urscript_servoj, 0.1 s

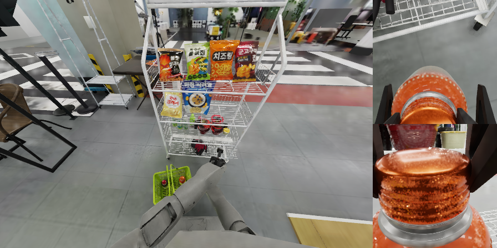R joints -1 1 15 43 7 52 -41, 537 -190 -548, 93 -34 14, -34 -94 0, 89. L joints 18 1 -55 -72 49 39 -41, 524 -181 -489, 50 -19 -84, -35 -94 0, 38. Torso joints -555. Base. Camera 159 61 346, 68 0 -73, 0 -100 0
servoj([-0.0244, 0.0093, 0.2685, 0.7542, 0.1259, 0.9073, -0.7176]) # right
rq_move(3) # right
servoj([0.3079, 0.0236, -0.9577, -1.2500, 0.8551, 0.6873, -0.7136]) # left
rq_move(147) # left
set_torso([-0.555])
set_base([0.000, 0.000, 0.0000])

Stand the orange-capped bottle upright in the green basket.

servoj([0.0132, 0.0099, 0.2748, 0.7799, 0.1570, 0.9157, -0.7492]) # right
rq_move(1) # right
servoj([0.3071, 0.0407, -0.9535, -1.2707, 0.8572, 0.6923, -0.7060]) # left
rq_move(255) # left
set_base([0.000, 0.000, 0.0002])
